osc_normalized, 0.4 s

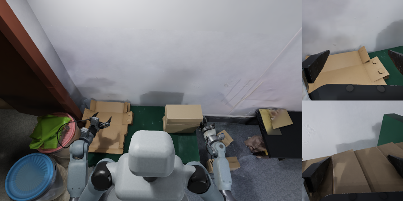R 484 -343 415, 92 35 -21, -22 0 -98, 101. L 417 325 516, 92 -28 -29, -29 -96 1, 101. Camera -143 9 1606, 53 0 -85, 3 -100 2

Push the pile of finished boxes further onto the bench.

[-0.006, -0.108, 0.081, 0.001, 0.011, 0.028, -1.00, 0.000, 0.000, 0.000, 0.000, 0.000, 0.000, -1.00]
